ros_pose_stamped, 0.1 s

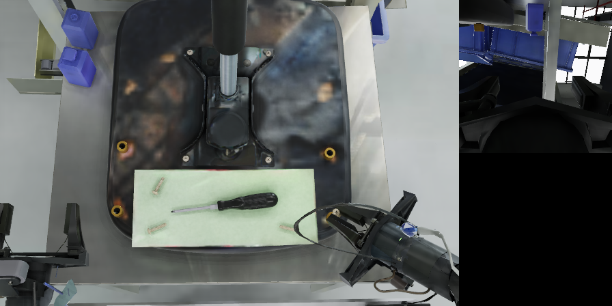R 176 -172 110, 54 61 -58, 75 -66 1, 7. L 188 290 127, 100 -2 -5, 2 100 -3, 86. Camera 27 3 919, 30 0 -95, -2 -100 0
right_pose: {position: {x: 0.1761, y: -0.1719, z: 0.1098}, orientation: {x: -0.808, y: -0.367, z: -0.421, w: 0.187}}
right_gripper: {position: 0.0072}
left_pose: {position: {x: 0.1877, y: 0.2903, z: 0.1273}, orientation: {x: -0.004, y: 0.726, z: -0.018, w: 0.688}}
left_gripper: {position: 0.0858}

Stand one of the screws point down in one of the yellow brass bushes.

right_pose: {position: {x: 0.1760, y: -0.1726, z: 0.1050}, orientation: {x: -0.811, y: -0.363, z: -0.420, w: 0.186}}
right_gripper: {position: 0.0036}
left_pose: {position: {x: 0.1877, y: 0.2902, z: 0.1274}, orientation: {x: -0.005, y: 0.725, z: -0.019, w: 0.688}}
